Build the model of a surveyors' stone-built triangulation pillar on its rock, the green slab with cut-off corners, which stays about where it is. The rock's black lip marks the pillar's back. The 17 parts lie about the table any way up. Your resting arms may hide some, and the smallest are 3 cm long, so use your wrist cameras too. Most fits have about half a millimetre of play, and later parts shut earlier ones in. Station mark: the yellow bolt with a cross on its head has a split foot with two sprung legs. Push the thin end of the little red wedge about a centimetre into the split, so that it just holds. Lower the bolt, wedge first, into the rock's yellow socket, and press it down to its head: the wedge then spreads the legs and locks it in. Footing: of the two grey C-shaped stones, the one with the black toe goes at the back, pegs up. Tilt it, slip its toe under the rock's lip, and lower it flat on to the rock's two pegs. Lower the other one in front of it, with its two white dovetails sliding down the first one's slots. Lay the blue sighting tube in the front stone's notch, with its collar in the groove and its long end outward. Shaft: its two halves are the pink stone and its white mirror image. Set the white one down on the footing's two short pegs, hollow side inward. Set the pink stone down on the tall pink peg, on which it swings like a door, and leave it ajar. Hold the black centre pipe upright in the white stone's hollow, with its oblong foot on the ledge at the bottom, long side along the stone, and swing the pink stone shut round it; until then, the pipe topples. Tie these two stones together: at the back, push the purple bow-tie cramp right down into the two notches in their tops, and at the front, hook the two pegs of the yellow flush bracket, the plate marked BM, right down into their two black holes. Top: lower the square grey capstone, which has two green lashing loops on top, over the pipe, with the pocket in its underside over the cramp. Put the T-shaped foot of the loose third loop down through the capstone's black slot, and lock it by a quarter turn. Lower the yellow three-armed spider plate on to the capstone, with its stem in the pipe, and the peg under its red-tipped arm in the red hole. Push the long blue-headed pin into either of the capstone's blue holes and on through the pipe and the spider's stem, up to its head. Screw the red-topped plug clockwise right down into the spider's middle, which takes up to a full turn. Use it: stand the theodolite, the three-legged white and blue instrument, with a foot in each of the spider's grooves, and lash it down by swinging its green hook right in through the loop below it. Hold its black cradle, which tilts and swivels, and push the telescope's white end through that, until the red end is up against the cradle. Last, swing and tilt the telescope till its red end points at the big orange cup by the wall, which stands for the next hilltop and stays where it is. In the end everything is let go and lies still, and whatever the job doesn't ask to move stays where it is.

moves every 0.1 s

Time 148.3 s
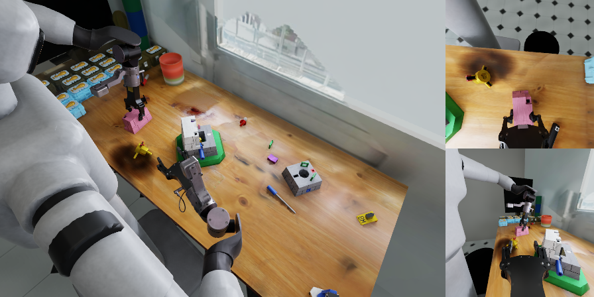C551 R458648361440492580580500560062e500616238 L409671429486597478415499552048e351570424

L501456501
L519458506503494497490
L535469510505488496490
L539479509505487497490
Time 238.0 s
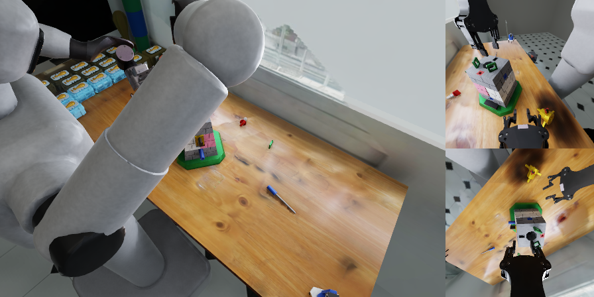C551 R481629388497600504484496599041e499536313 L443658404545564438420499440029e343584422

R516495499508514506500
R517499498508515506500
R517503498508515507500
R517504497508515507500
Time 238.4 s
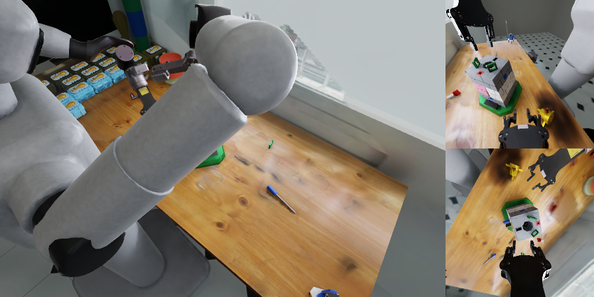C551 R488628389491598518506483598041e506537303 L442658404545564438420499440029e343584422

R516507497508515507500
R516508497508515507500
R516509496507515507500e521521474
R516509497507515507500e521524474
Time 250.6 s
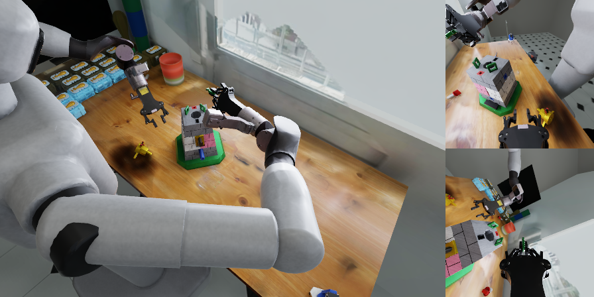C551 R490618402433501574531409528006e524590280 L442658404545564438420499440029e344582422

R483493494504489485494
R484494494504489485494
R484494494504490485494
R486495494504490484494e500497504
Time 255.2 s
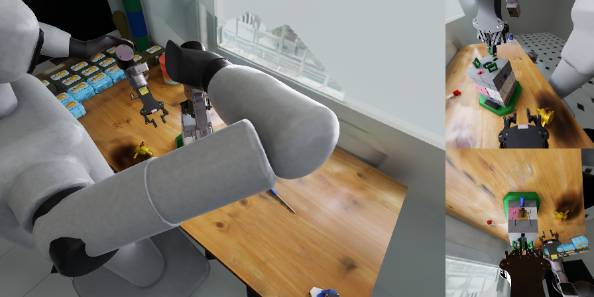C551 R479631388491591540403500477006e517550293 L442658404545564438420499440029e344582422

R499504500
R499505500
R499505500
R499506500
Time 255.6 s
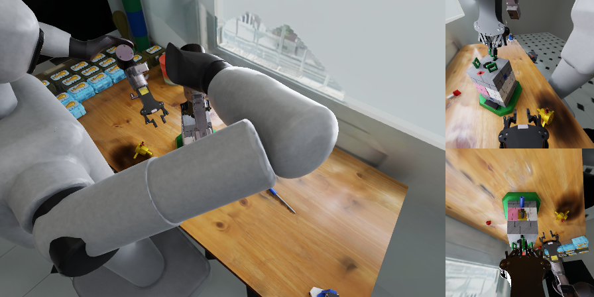C551 R479632388490591540403500477006e517551294 L442658404545564438420499440029e344582422

R500506499e498496501
R500506499e498495501
R501504500
R500504500
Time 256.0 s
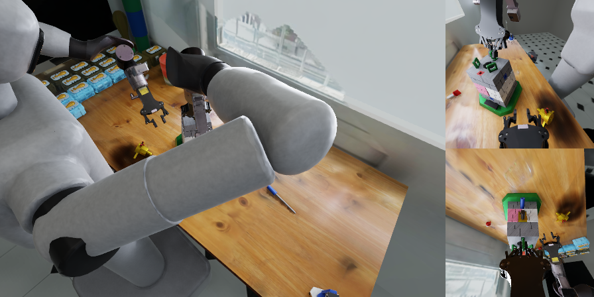C551 R479634388491591540403500477006e517550294 L442658404545564438420499440029e344582422

R500500500
R500500500
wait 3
R500499500
R500498500
hold
R499499501501500501494
R499500501
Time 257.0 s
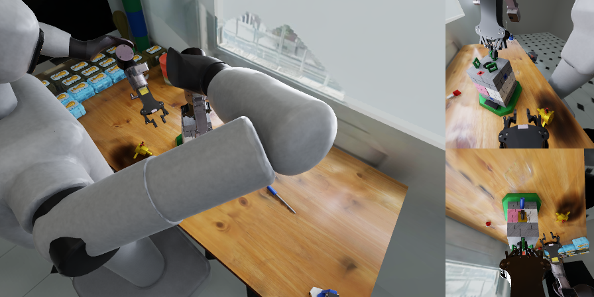C551 R479634388490591540403500477006e517550294 L442658404545564438420499440029e344582422

R500502500
R500503500
R499503500
R499503500
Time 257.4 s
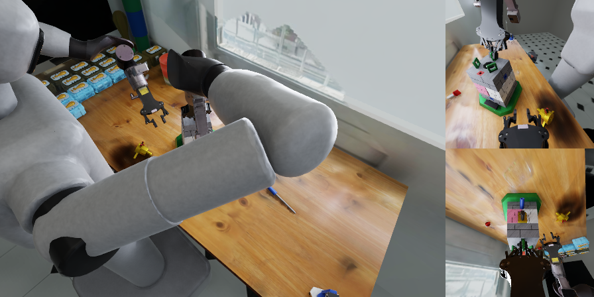C551 R479635388490591540403499477006e517551294 L442658404545564438420499440029e344582422

R500504500
R500505500
R500505500
R500503500
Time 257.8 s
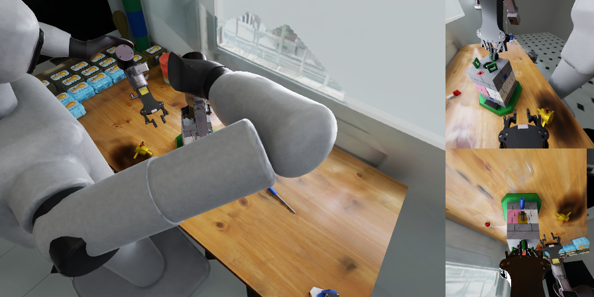C551 R479636389490591541403499477006e517551294 L442658404545564438420499440029e344582422

R500502499
R500500500
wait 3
R500500500500506500494
R501500500500512500494
R501500500500514499495
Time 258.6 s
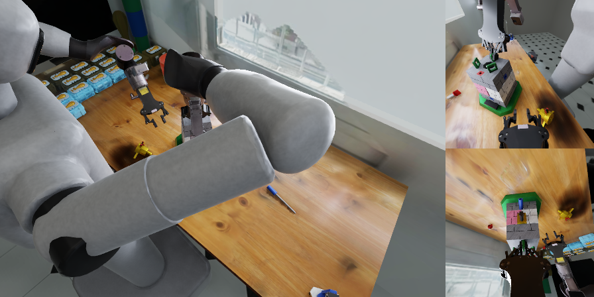C551 R479636389494591541401499489006e516550295 L442658404545564438420499440029e344582422

R501500500500514499495
R501500500500513499495
R501500500501513499494
R501500500501514499494
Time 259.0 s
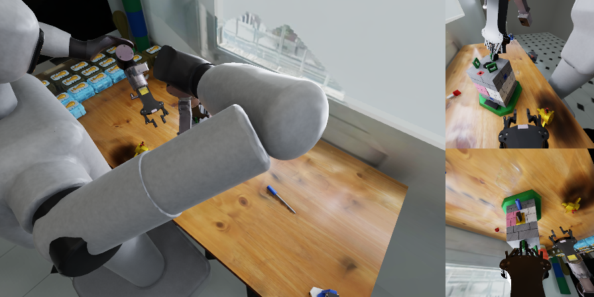C551 R479636389503591542400499509006e514547298 L442658404545564438420499440029e344582422

R500500500500514500494
R500500500500514500494e498501508
R500500501500514499494e498502509
R500501501500513500494
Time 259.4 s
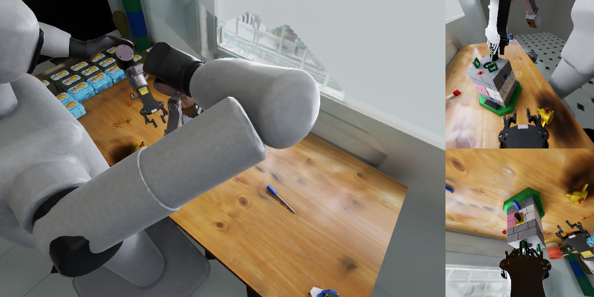C551 R480636389512591540405499530006e513547301 L442658404545564438420499440029e344582422

R500500500500513500494
R500500500500514500494
R500500500500514500494
R500500500500514500494
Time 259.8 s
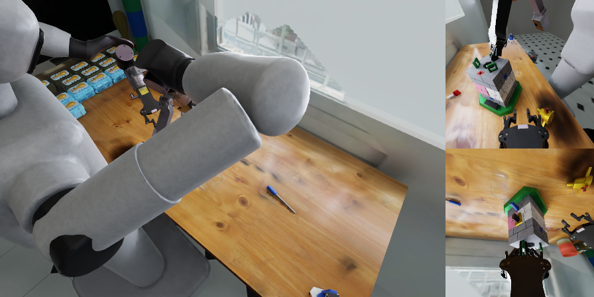C551 R480636388520591537413499549006e511546305 L442658404545564438420499440029e344582422

R500500500500514500494
R500500501500514500495
R500500501500514499495
R500500500500514499495e485488513
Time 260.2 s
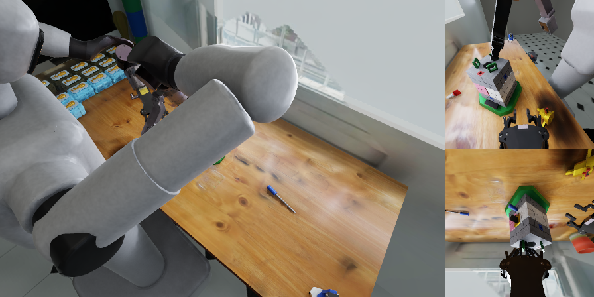C551 R480636388527591532425499566006e508546310 L442658404545564438420499440029e344582422

R500500500500514500495e483485512
R501500500500513499495
R501500500500513499494
R500500501500514500495
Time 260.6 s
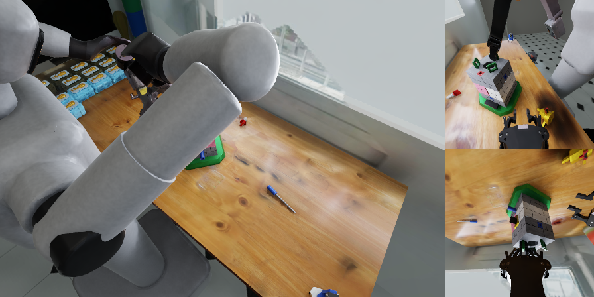C551 R480636388533591526440500580006e503542314 L442658404545564438420499440029e344582422

R500500501500514500494e484490511
R500500501500514500494e482488511
R501500500500514499494
R501500500500514499494
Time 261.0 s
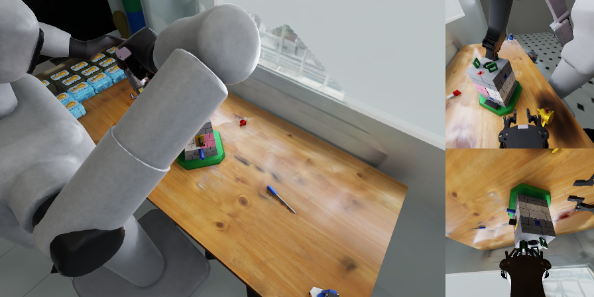C551 R480636388538591518458499591006e497539319 L442658404545564438420499440029e344582422

R501500500500514500494
R500500500500514500494e486495509
R500500500500514500494e484493510
R501500501500508499494
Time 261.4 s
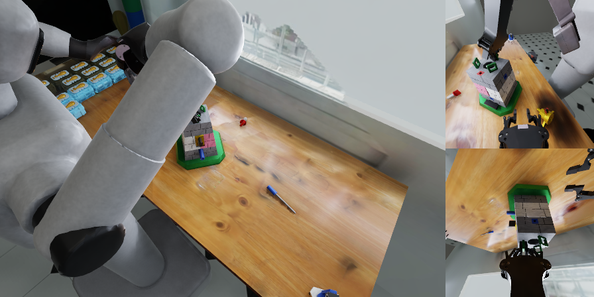C551 R480636388540591510476499597006e493538322 L442658404545564438420499440029e344582422

hold
hold
hold
hold
R501500500500500500514 L486500497499493498537
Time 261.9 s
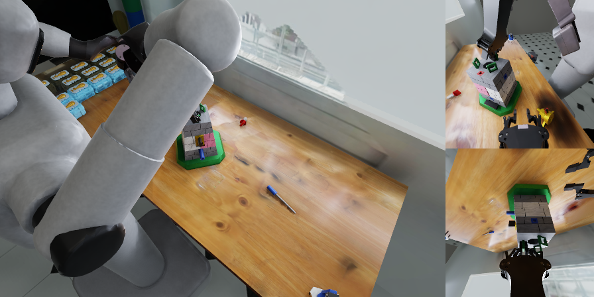C551 R480636388541591510477500597006e492538323 L442658404547564439421500439034e342582422

R501500500500500500509 L472501493498485496537
R500500500500500500507 L474503493498489498525
R494487498 L478504493498491499507
R488473497e486479491 L479504494498489497500
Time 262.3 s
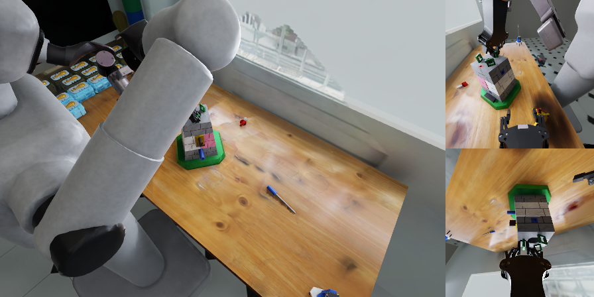C551 R479633387540591509478500597015e491537322 L433659402559560446432502427064e328582414

R485464497e482474488 L473506492497488497500
R493476500 L483504494498493499500
R501485500503504504500 L480506494498491498500
R507488498504508510500 L472509492498486496500
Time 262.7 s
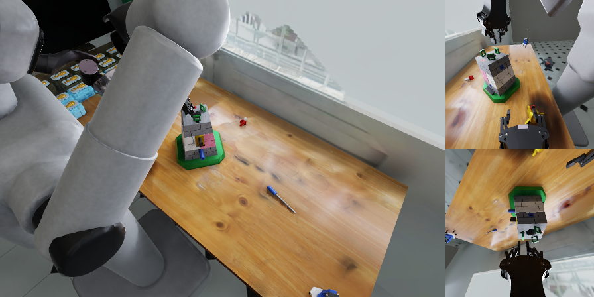C551 R477625387537592510481497598015e489531318 L425661400569556454443503418064e318581405

R507489499503506509500e509493483 L473510492497488498500
R507494499503506509500e508494484 L475511492496488498500
R512494500505509510500 L472512492497486497500
R511496499504508509500 L474513491497489499500
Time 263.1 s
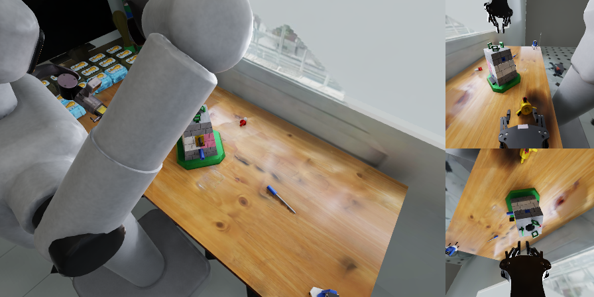C551 R480622387525596512492490599015e495530311 L415665397578552466459502409064e310578395

R509499498503507509500 L476514492497489498500e493488488
R509500499504508511500e513502484 L473516492497486496500e496487492
R509499499504508510500e510500485 L472518491497488499500
R512499499504509510500 L483512494498494501500
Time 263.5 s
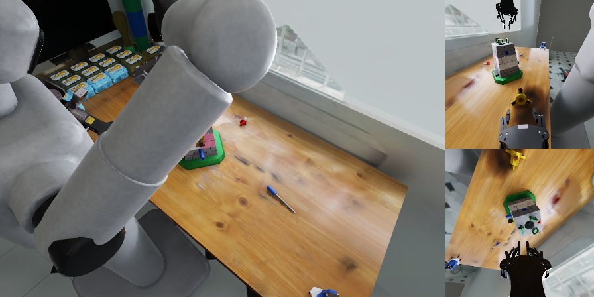C551 R483622386512598515505484599015e500532305 L406670394585547477473501404064e308574391

R512501499505510513500 L495504499
R515504498505511515500 L498501501
R514505498505512515500
R514507498505512515500
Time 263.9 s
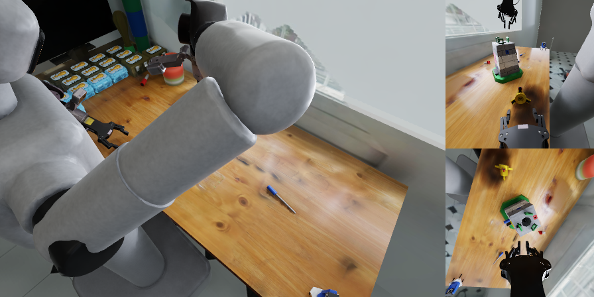C551 R488623386495598522523480595015e509538297 L406671394585547477474500403064e308574391

R514508498505512515500
R514510498505512516500
R514512498505512516500
R514514498505512515500 Le503497504
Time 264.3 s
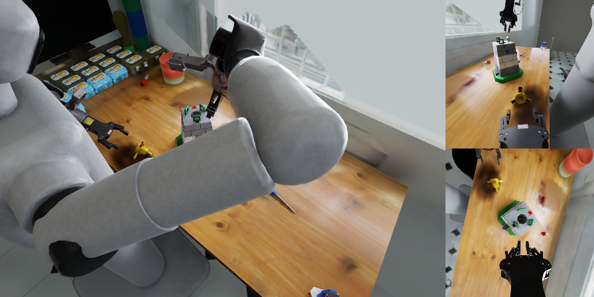C551 R493627386479593531543480588015e516547288 L405671394585548478475500403064e308574391

R514515498505511515500 Le503497504
R514516498505511515500
R515518498505512515500
R514520497505512515500
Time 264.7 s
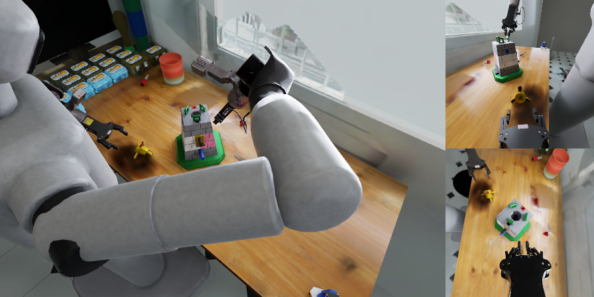C551 R498633386466584543560485579015e521557281 L405671394585548478474500403064e308573392

R514521497505512515500
R514523497505512515500e507531482
R513522497504510514500e506529485
R508516498503507510500
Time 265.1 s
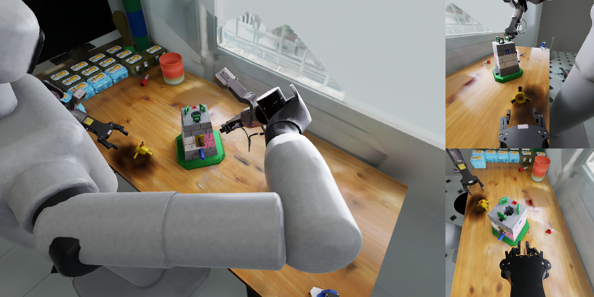C551 R503641385457573553573493568015e524567275 L405671394585548478474500403064e308573392

R506513499502506506500
R505511499502504505500
R505511499502503505500
R504509499501503504500
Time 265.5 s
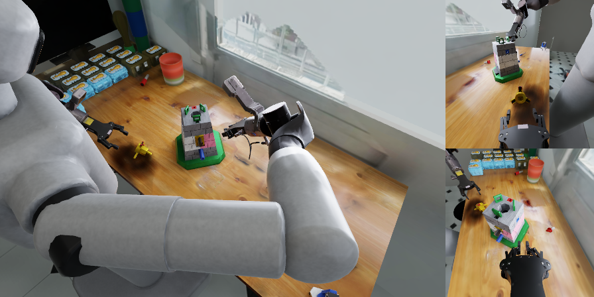C551 R505645385455568558577496564015e524571273 L405671394585548478474500403064e308573392

R504508499501503504500
R504507499501503503500
R504507499501503503500
R503506499501502503500
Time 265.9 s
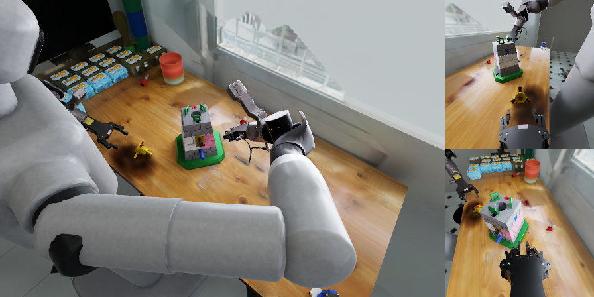C551 R506647385454565560579499561015e524573273 L405671394585548478474500403064e308573392

R503505499
R501502500
hold
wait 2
L503501499
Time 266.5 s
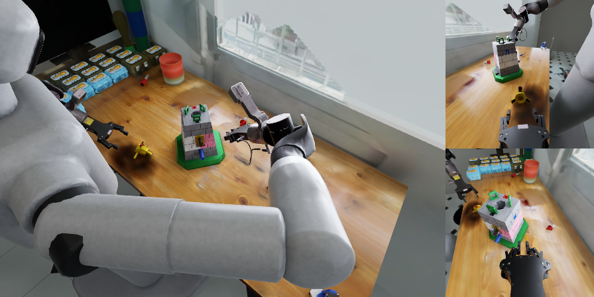C551 R506648385454565561580500561015e524574273 L406671394585548478475500403064e308574392

L505502499
L506503497499501500500
L506503497
L506504498
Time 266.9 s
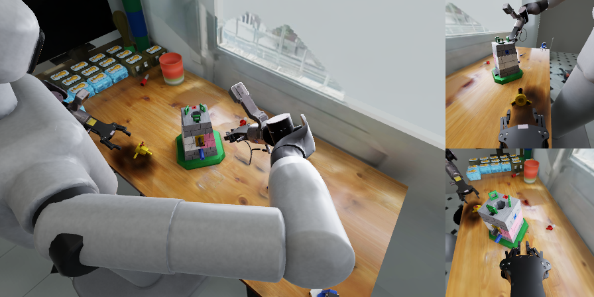C551 R506648385454565561580500561015e524574273 L408671394585547477474500403064e309575394

L506504498
L505504497
L504504497
L504504497
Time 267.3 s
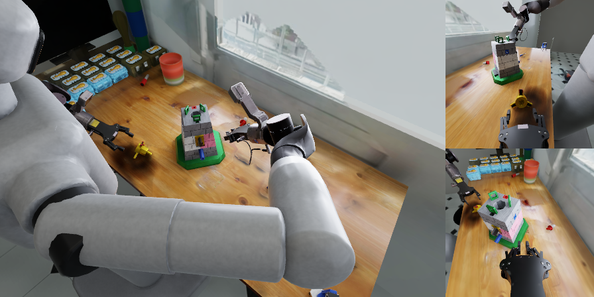C551 R506648385454565561580500561015e524574273 L411673393585547477474500403064e311576397

L505504497
L504504498
L504504497
L504504497
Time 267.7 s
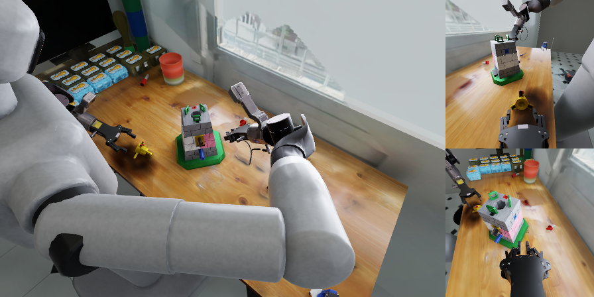C551 R506648385454565561580500561015e524574273 L413674393585547477474500403064e312577398

L504503497
L504504497
L505504497
L504504497
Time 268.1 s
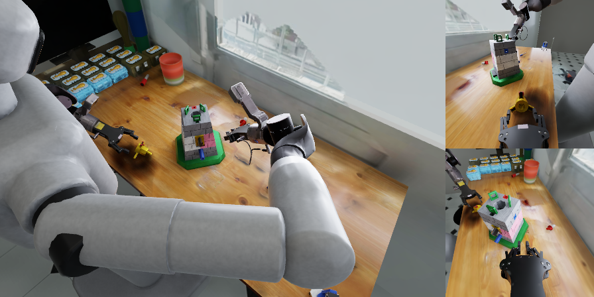C551 R506648385454565561580500561015e524574273 L415675392585547477474500403064e314579400

L504504497
L505504498
L504504498
L504504498
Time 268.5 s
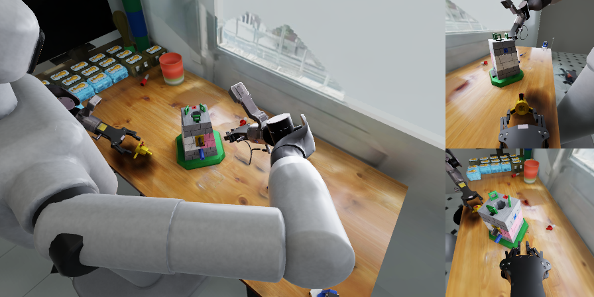C551 R506648385454565561580500561015e524574273 L417676392585547477474500403064e315580402

L504505497
L503504497
L503504497
L504505497
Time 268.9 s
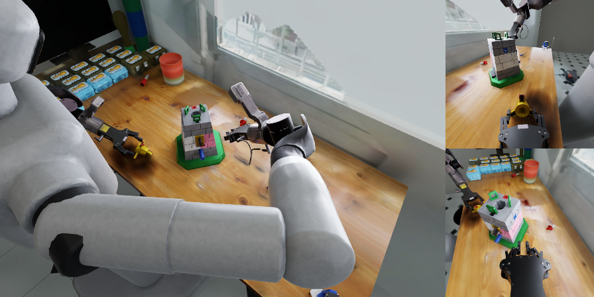C551 R506648385454565561580500561015e524574273 L419677391585547477474500403064e317581404

L504504497
L501503498
L499502499
L499502499
L499502499
L498502499
L498501499
L499501498
L499501498
L499501499
L499501498
L499501498
L498501498
L498501498
L499501498
L499501498
L499501499
L499501499
L499501498
L499501498
L499501498
L499501498
L499501498
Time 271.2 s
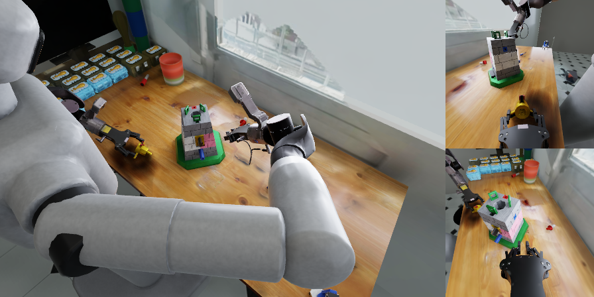C551 R506648385454565561580500561015e524574273 L420678391585547477474500403064e318582405

hold
hold
L500500499500501500460
L500500500500501500460
L500500500500500500460
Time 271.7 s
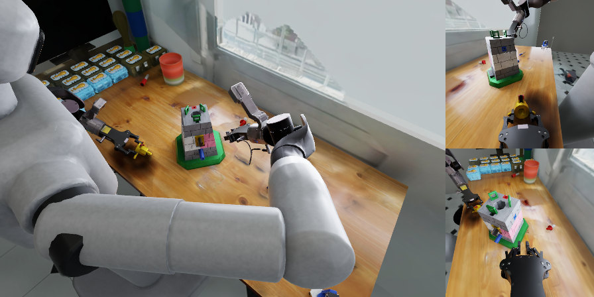C551 R506648385454565561580500561015e524574273 L420678390585547476473499404042e318582405

L500500501500500500460
L500500501500500500460
L500499501500500500460
hold
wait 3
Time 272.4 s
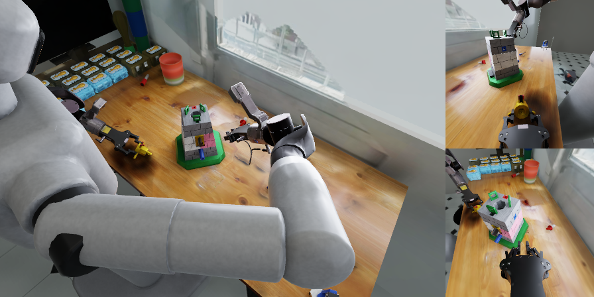C551 R506648385454565561580500561015e524574273 L419678390585547476473499404042e317581404

L497478502
L495456502
L500458511508502497490
L504474517515505496490
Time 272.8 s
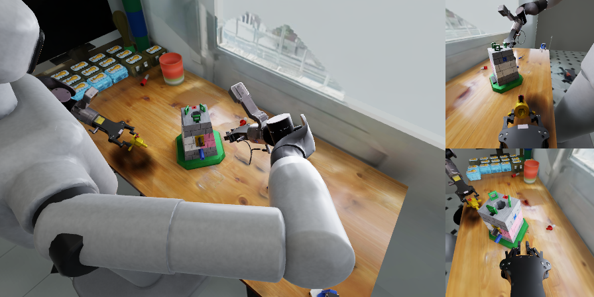C551 R506648385454565561580500561015e524574273 L418666392584549477470506405042e310576395

L505484519517507497490
L505486519517508497490
L506486519517508497490
L507486518517507496490
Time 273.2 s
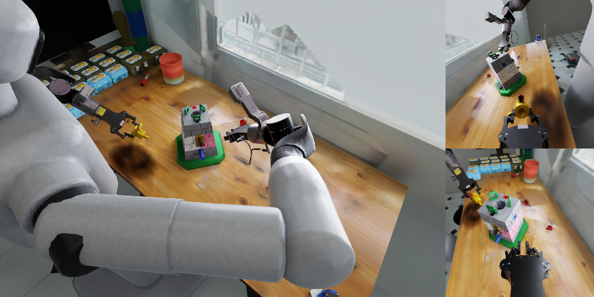C551 R506648385454565561580500561015e524574273 L419661399583551479460529413042e308575392

L509485516517507495490
L511485514517508494490
L512484513517508494490
L512485513517508495490
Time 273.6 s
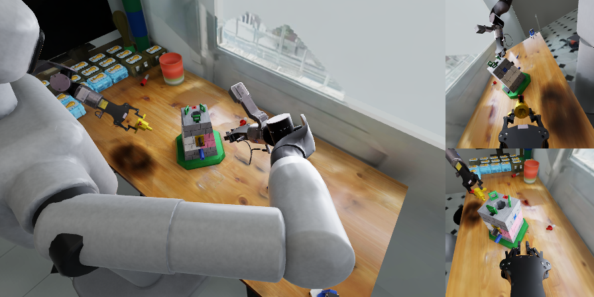C551 R506648385454565561580500561015e524574273 L423656405584551482454552428042e308576392

L513484512516508494490e504498506
L514483510516508493490e504499507
L512486508516509493490
L513485509516509493490
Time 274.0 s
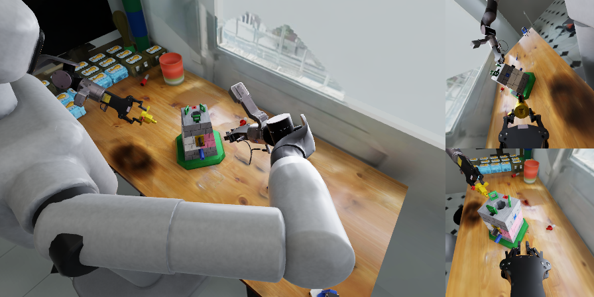C551 R506648385454565561580500561015e524574273 L428651408586548484451571449042e309576394

L514483509515508493490
L514482508515508492490
L514483506515509492490
L514483505515510492490
